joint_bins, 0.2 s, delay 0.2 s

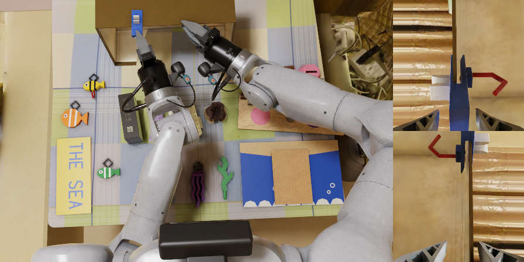R joints -21 -51 -20 -83 -13 3 -34, 547 17 235, 67 75 -1, 0 0 100, 19. L joints 95 -96 -69 -99 102 38 -8, 520 135 239, 95 32 0, 0 -1 -100, 23. Camera 91 11 1116, 22 -1 -98, -5 -100 0

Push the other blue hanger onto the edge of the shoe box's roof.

128 131 127 124 127 130 127 63 133 138 126 119 118 114 129 75
